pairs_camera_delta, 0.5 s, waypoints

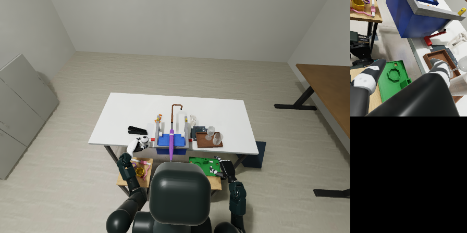R 247 299 1028, -65 -14 74, 40 -90 18, 66, tips 11 55 190, 28 135 188, 7 87 132, -14 98 127, -34 112 121. L -224 198 1190, 80 -13 59, -52 -65 55, 52, tips 9 91 189, -1 146 196, 15 94 146, 37 102 140, 57 114 132. Camera 1134, 2 -62 -78

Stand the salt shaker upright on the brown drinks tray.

R: position x=-80 y=+3 z=+20 rotation rx=-6.0 ry=-8.5 rz=-3.1 grip=+5 thumb thumb_x=+0 thumb_y=+0 thumb_z=+0 index index_x=+0 index_y=+0 index_z=+0 | L: position x=+30 y=+61 z=-35 rotation rx=-0.6 ry=+6.3 rz=+7.9 grip=-16 thumb thumb_x=+0 thumb_y=+0 thumb_z=+0 index index_x=+0 index_y=+0 index_z=+0
